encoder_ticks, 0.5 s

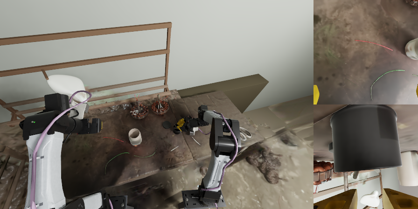R joints -11 119 77 -44 -58 100, 401 -186 67, 20 82 -53, -96 28 7, 23. L joints 12 78 98 -82 6 11, 281 295 308, 49 1 -87, 0 -100 -1, 94. Camera -44 -8 817, 65 -4 -76, -7 -100 0
1920,3398,2918,1551,1391,3181,23,2188,2933,3168,1113,2111,2171,94

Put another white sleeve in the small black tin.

1927,3358,2942,1473,1442,3142,23,2188,2933,3168,1113,2111,2171,94
